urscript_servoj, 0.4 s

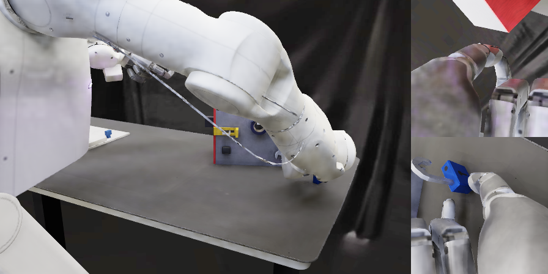R joints 39 -66 28 56 136 -43 -24, 488 -500 30, 86 -28 -42, -30 -95 1, 31, tips -45 -79 197, -41 -116 195, -23 -77 97, -3 -80 91, 15 -86 82. L joints 94 -31 -19 102 -47 -39 -33, 508 -70 242, 22 -76 -61, 94 33 -7, 0, tips -35 95 189, -36 100 189, -20 77 100, 0 78 93, 19 82 85. Camera -416 -695 397, 84 46 -29, 48 -87 0
servoj([0.6829, -1.1578, 0.4956, 0.9820, 2.3776, -0.7433, -0.4221]) # right
rq_move(170) # right
set_thumb([-0.045, -0.079, 0.197]) # right
set_index([-0.041, -0.116, 0.195]) # right
set_middle([-0.023, -0.077, 0.097]) # right
set_ring([-0.003, -0.080, 0.091]) # right
set_little([0.015, -0.086, 0.082]) # right
servoj([1.6380, -0.5397, -0.3372, 1.7758, -0.8217, -0.6776, -0.5743]) # left
rq_move(255) # left
set_thumb([-0.035, 0.095, 0.189]) # left
set_index([-0.036, 0.100, 0.189]) # left
set_middle([-0.020, 0.077, 0.100]) # left
set_ring([0.000, 0.078, 0.093]) # left
set_little([0.019, 0.082, 0.085]) # left

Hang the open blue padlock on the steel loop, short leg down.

servoj([0.7591, -1.0499, 0.4902, 0.7987, 2.2938, -0.8296, -0.4616]) # right
rq_move(163) # right
set_middle([-0.023, -0.077, 0.098]) # right
set_little([0.015, -0.087, 0.082]) # right
set_index([-0.036, 0.099, 0.189]) # left
